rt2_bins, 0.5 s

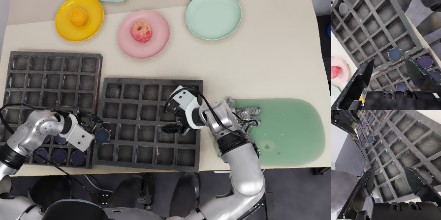R 286 -95 109, 0 78 -62, 71 -44 -55, 64. L 259 128 122, -1 -37 -93, -79 57 -22, 65. Camera 147 -203 867, 22 16 -96, 2 -99 -16

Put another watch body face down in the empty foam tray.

0 128 128 128 128 128 128 51 126 132 119 186 128 143 49
